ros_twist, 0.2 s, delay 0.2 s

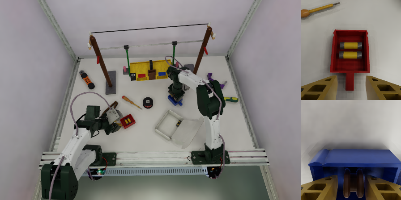R 372 -144 24, -1 0 -100, -79 -61 0, 28. L 186 199 66, 35 -58 -73, -85 -52 2, 31. Camera -172 10 950, 50 0 -87, -1 -100 -1

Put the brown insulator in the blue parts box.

right_twist: {linear: {x: -0.013, y: 0.000, z: 0.003}, angular: {x: 0.02, y: -0.04, z: 0.00}}
right_gripper: {position: 0.027}
left_twist: {linear: {x: 0.000, y: 0.000, z: 0.000}, angular: {x: 0.00, y: 0.00, z: 0.00}}
left_gripper: {position: 0.032}
